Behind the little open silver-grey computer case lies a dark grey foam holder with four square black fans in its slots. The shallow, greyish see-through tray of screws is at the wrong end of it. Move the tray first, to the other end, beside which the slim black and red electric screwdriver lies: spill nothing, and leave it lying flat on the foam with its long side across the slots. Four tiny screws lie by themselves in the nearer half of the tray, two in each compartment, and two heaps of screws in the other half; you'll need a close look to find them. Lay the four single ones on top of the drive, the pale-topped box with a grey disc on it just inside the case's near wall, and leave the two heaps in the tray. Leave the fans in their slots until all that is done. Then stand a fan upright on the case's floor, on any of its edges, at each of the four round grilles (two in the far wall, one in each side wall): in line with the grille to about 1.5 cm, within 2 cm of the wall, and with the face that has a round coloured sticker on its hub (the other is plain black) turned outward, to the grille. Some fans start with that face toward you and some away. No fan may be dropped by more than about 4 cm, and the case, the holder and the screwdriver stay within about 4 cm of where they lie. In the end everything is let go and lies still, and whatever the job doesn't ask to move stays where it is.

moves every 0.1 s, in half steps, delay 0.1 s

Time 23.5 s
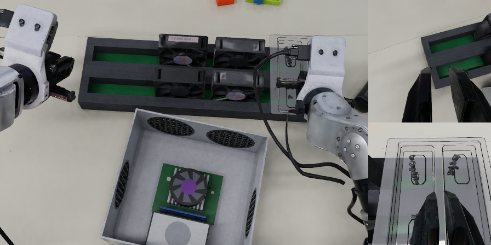C570 R549669333503568573600501495007e564638258 L458644328525568569594500465017e434618257

R506518496
R504512496
R504510496
R506510496
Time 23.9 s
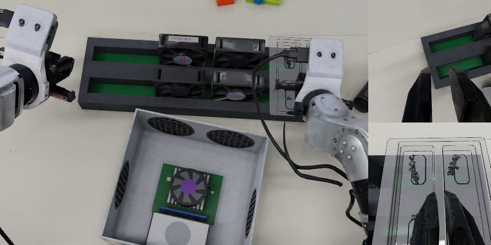C570 R549670333503568573600501494007e564639258 L458644328525568569594500465017e434618257

R506508496
R504506498
R502504498
hold
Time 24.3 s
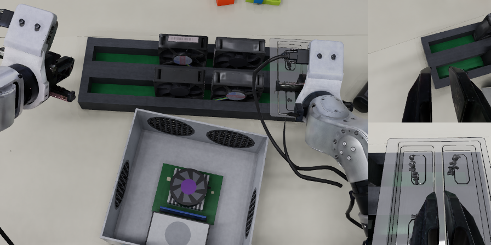C570 R549671332504568573600501494007e564639257 L458644328525568569594500465017e434618257

hold
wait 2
R502500500500500500514
R500500500500500502511
R500500500500500502507
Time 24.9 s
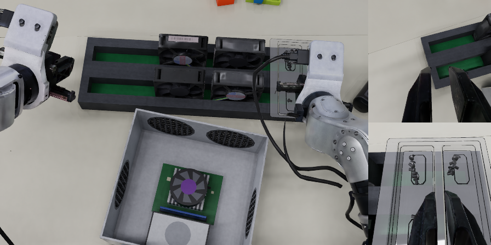C570 R549671332504568573600501494013e564639257 L458644328525568569594500465017e434618257

hold
hold
hold
R502490496
R502482492
